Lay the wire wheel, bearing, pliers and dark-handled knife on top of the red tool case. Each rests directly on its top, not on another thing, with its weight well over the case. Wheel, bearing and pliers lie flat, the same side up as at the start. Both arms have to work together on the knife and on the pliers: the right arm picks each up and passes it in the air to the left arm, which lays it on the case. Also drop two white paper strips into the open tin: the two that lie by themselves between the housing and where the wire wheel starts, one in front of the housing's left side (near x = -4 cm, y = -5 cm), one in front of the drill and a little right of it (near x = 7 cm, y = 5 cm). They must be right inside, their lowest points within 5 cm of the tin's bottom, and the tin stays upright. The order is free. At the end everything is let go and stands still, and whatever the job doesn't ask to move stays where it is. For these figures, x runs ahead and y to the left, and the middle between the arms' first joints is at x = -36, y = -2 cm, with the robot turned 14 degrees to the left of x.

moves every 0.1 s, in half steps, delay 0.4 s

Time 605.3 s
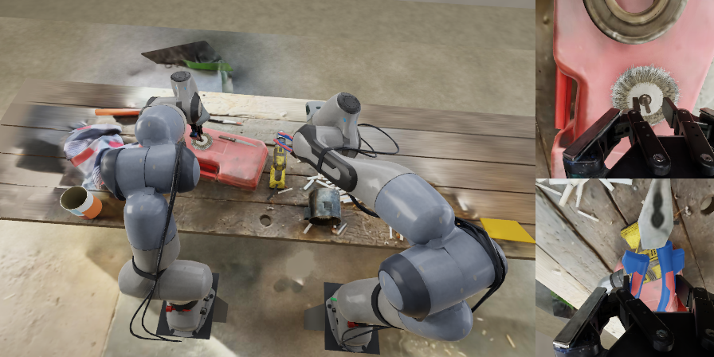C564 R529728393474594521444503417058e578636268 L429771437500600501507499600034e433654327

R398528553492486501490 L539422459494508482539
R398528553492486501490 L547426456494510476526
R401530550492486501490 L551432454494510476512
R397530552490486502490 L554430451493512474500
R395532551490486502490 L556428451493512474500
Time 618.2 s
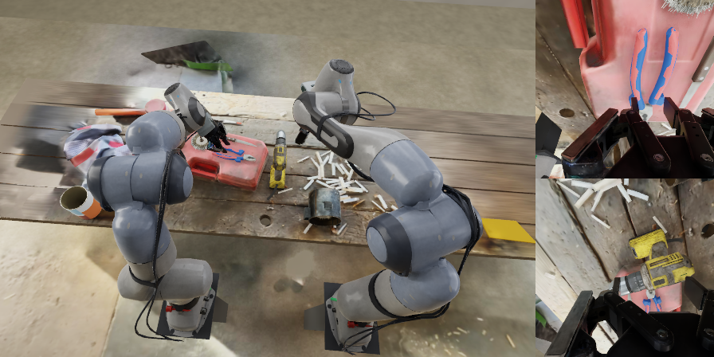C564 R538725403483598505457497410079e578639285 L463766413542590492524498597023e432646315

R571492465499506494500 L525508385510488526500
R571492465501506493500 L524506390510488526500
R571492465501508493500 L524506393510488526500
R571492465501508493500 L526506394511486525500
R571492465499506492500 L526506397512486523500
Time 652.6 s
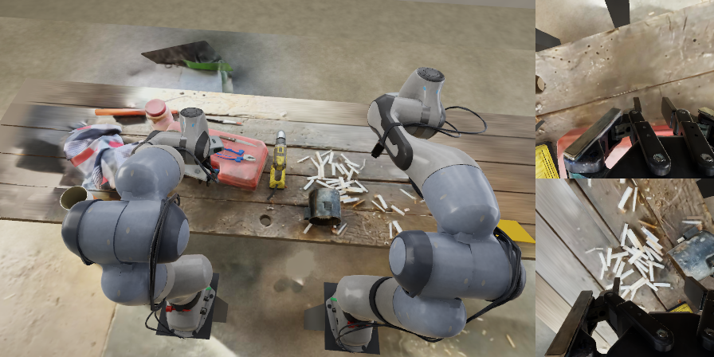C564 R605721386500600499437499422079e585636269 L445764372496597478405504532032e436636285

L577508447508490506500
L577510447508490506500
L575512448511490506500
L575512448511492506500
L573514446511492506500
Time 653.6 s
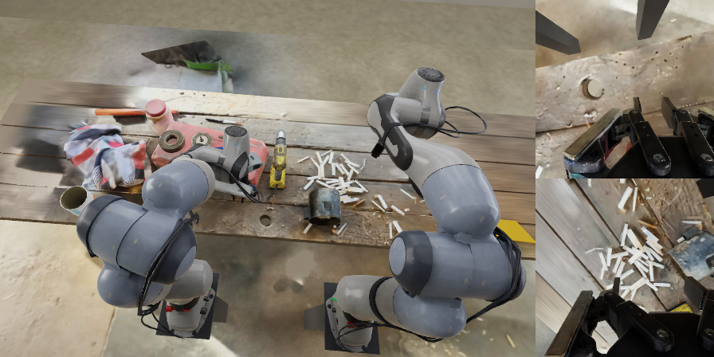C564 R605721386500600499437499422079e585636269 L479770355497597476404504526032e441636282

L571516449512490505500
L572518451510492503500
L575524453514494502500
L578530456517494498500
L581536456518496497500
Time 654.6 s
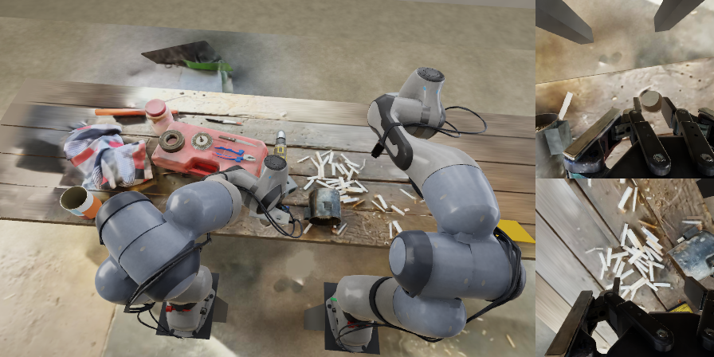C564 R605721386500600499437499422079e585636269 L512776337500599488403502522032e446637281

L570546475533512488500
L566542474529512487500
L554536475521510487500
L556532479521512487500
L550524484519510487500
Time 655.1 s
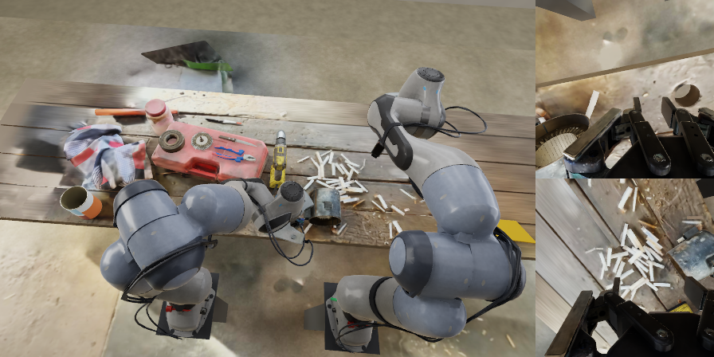C564 R605721386500600499437499422079e585636269 L524783334503600508404500529032e449639287

L544516485513508490500
L550520484517510488500
L553522487524514486500
L555526483526514485500
L546522479517510488500
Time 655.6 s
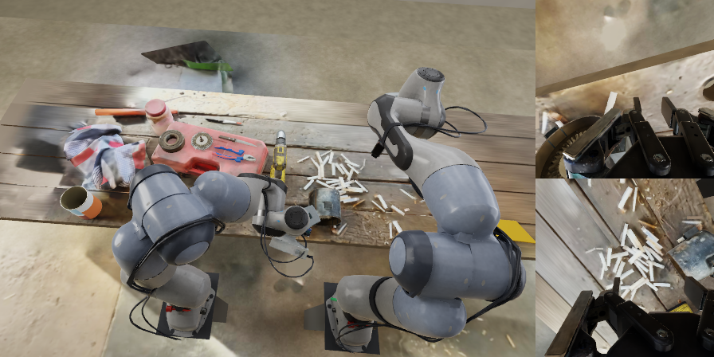C564 R605721386500600499437499422079e585636269 L532789333509597522407501536032e453642297

L542520480513510490500
L536516485513510490500
L530514489513508490500
L527512486512508492500
L528512485512508492500
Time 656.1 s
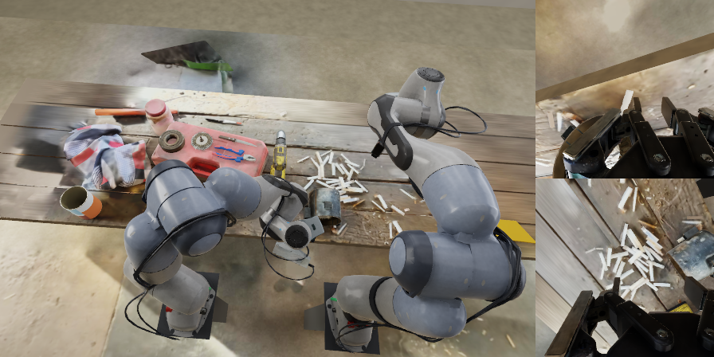C564 R605721386500600499437499422079e585636269 L539793332516593534410500543032e458645302

L528512482512508492500
L528512482510508491500
L524510481506506492500
L518506481504504493500
L513504485502504494500
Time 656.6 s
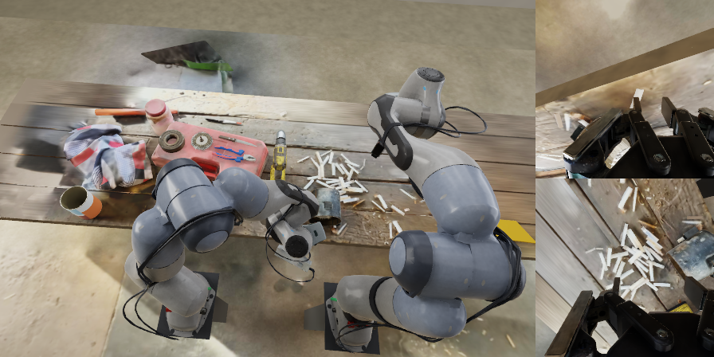C564 R605721386500600499437499422079e585636269 L542795333520589541411499546032e462647304

L510502485501504496500
L508500484
L508500481
L507500482
L504500485
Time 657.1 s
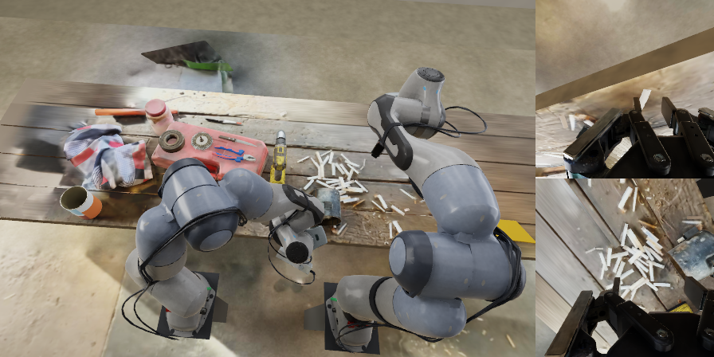C564 R605721386500600499437499422079e585636269 L544796333522587544412498548032e464648305

L502500491
L498500496
hold
hold
hold
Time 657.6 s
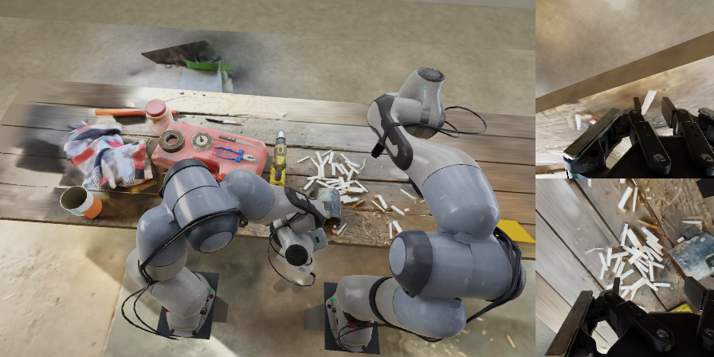C564 R605721386500600499437499422079e585636269 L546796331524587544413499549032e464649304

hold
hold
hold
L496500502
L496500502
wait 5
L501504514500496500500
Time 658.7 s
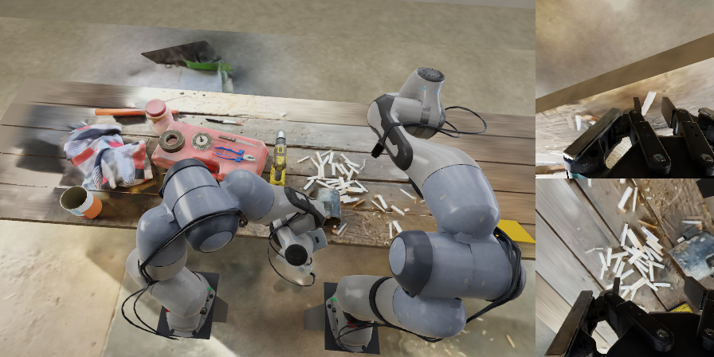C564 R605721386500600499437499422079e585636269 L545796331524587543413500549032e464649305

L502508525
L503512534500492500500
L507518532
L512524526
L514524517
L514522514
L514518514
L514514514
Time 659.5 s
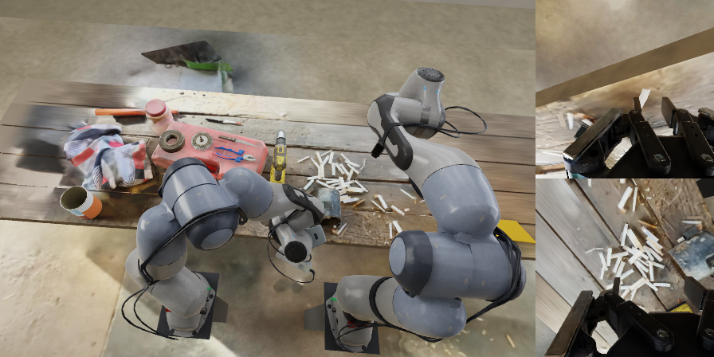C564 R605721386500600499437499422079e585636269 L544798334523587544412500547032e464649306

L513514516
L513512513
L511512512
L511512512
L511512512
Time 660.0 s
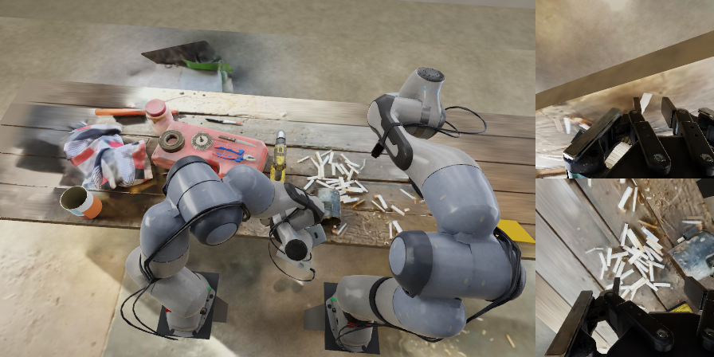C564 R605721386500600499437499422079e585636269 L545800335523587543412500547032e465651308

L511512512
L509512510
L509512510
L509510510
L509508510
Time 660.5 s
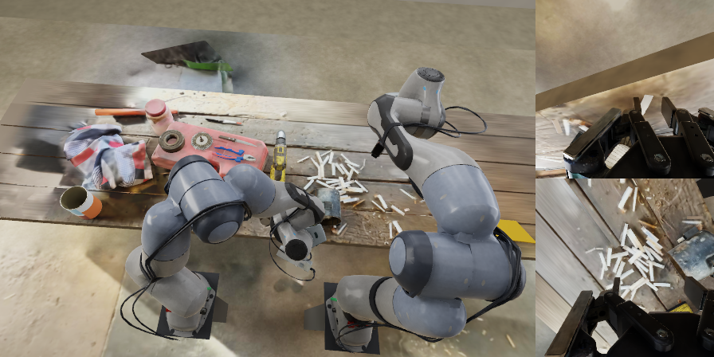C564 R605721386500600499437499422079e585636269 L545801335523587543412500547032e466652309

L509506510
L511504512
L509504508
L507504504
L504504501
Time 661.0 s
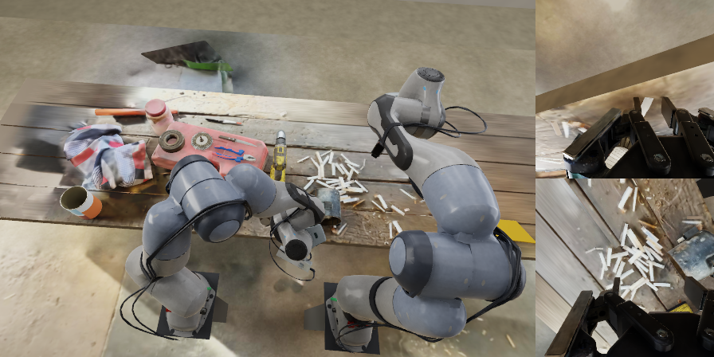C564 R605721386500600499437499422079e585636269 L545802335523587543411500546032e466652310

L501504498
L500504497
L500504497
L500506497
L497506497
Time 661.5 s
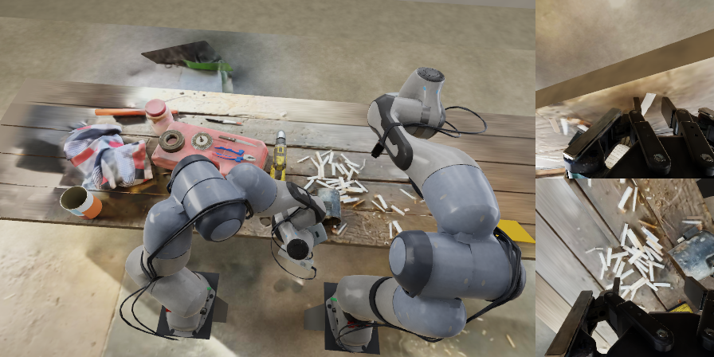C564 R605721386500600499437499422079e585636269 L546802337523587544411500546032e467653310

L497506497
L497506497
L497506497
L497506497
L497506497
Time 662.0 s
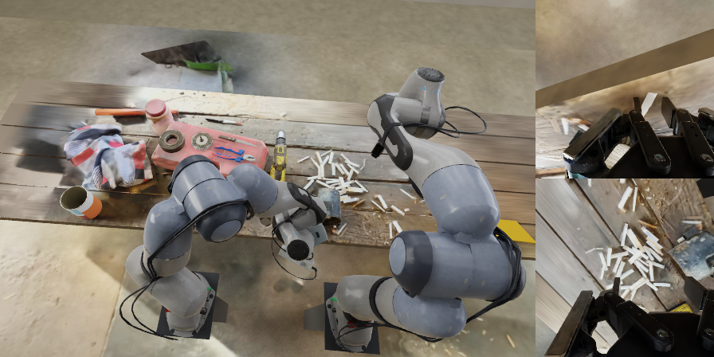C564 R605721386500600499437499422079e585636269 L547802337523587545411500546032e467653310

L497506497500500500495
L497506497500500500495
L497506497500500500490
L493506499499500502495
L493506499499500502490
L492506501499500502495
L492506501499500502478
L492508501499500502483
L490508500499500502484
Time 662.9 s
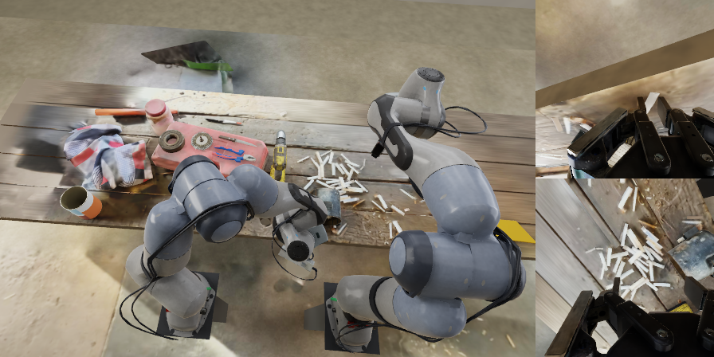C564 R605721386500600499437499422079e585636269 L547802336523586545411500546022e468653310

L490506500499500502492
L490506500499500502492
L490506500499500502492
L490508500
L490508500
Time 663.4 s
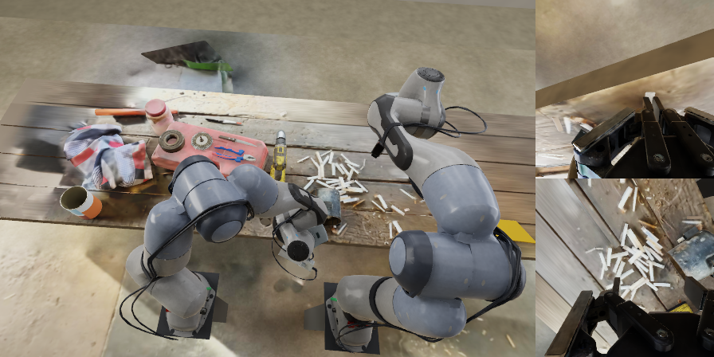C564 R605721386500600499437499422079e585636269 L547802337524586545411500546008e467652309

L490508500
L490508500
L490508500
L490508500
L490508500
L490508500
L490508500
L490508500
L490508500
L490508500
L468486476493496502492
L445464454489494504492
L416446454478486508492
L393430463467480512492
L390418489466480513492
L413424511476486506492
L415424518475484505492
L413430511472480505492
L408428507464478509492e436452374
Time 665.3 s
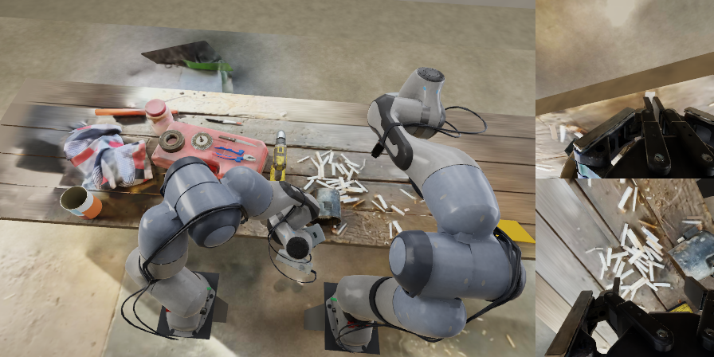C564 R605721386500600499437499422079e585636269 L536797330513594530407502536008e461648304

L417436509472482505492e445458382
L404432522472480505492e445462372
L392428527474478507492e443466372
L389426530474478507492e445470379
L387428536478480505492e446476390
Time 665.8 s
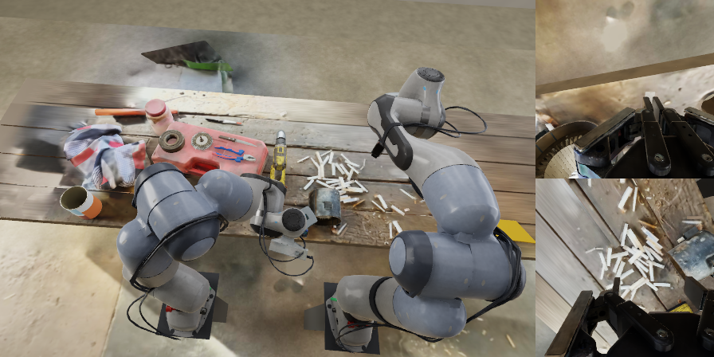C564 R605721386499600499437499422079e585636269 L527791332507599515403503525008e452641296

L390430541485482503492
L399440541489484501492
L403448542492484501492
L406454544493484499492
L409456544494486498492
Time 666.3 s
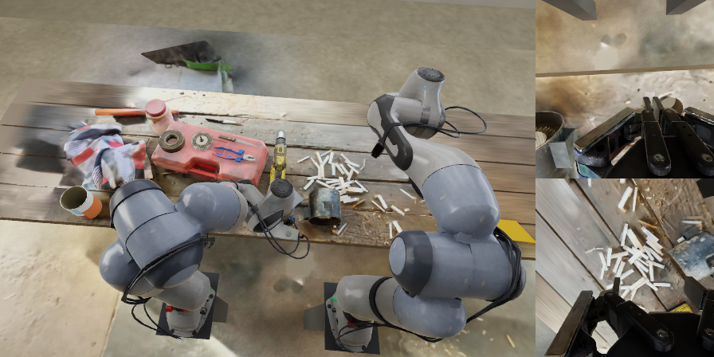C564 R605721386499600499437499422079e585636269 L510783337500600496401501510008e446638284

L410458545498488496492
L412458547501488496492
L413458545502488494492
L412458544504490495492
L410458545504490495492
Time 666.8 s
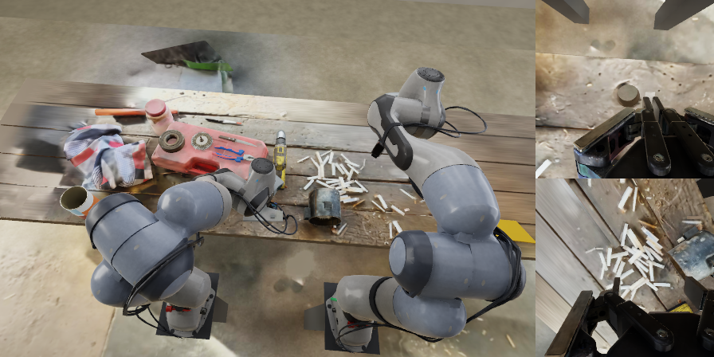C564 R605721386499600499437499422079e585636269 L492777346498599489400497497008e441636278

L410460545507490495492
L406460547505492497492
L406460547507492498492
L406460547507492498492
L408460548507492498492
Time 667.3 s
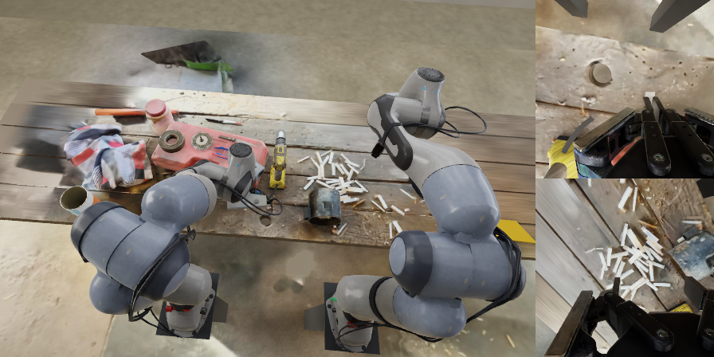C564 R605721386499600499437499422079e585636269 L479773354500599487401498488008e438636277

L406458547508494499492
L406458547507494501492
L405460543507494501492
L404460540508492499492
L404462537508492499492
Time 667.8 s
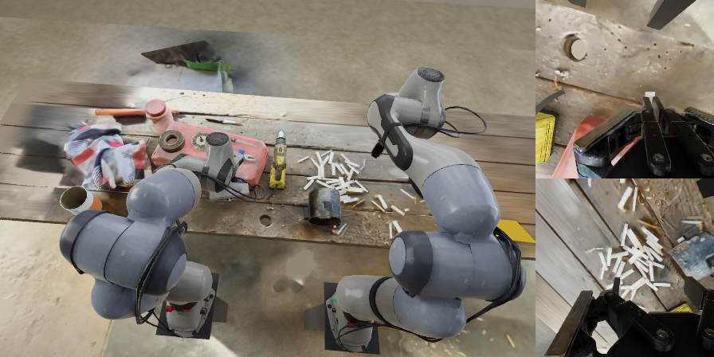C564 R605721386499600499437499422079e585636269 L463770362501599489402499479008e436636276

L402462533510492500492
L400462529509494502492
L403462526509494502492
L401462522512494502492
L401464519512492502492
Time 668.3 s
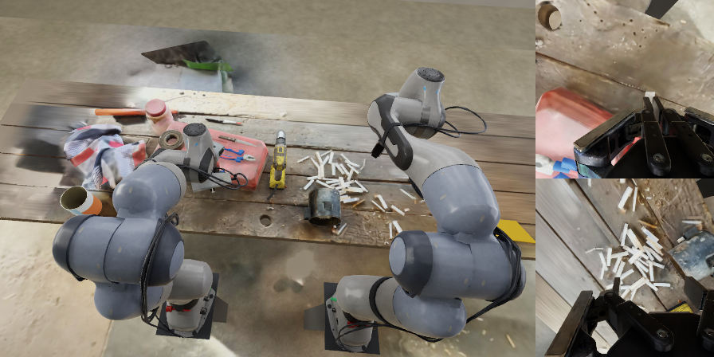C564 R605721386499600499437499422079e585636269 L446767370501600491405498470008e434636277

L399464518513492503492
L399466515513494503492
L398466514515494504492
L399468512515494504492
L397468508516494506492
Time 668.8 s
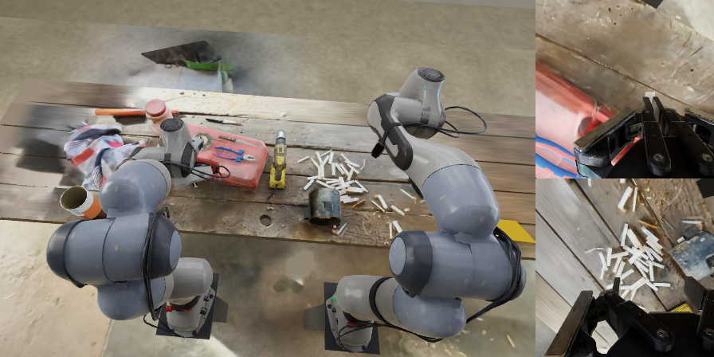C564 R605721386499600499437499422079e585636269 L428764373500600493408497462008e432636277

L397470505518494507492
L397470503518494507492
L398470498518494507492
L397472493518494507492
L400474489518494507492
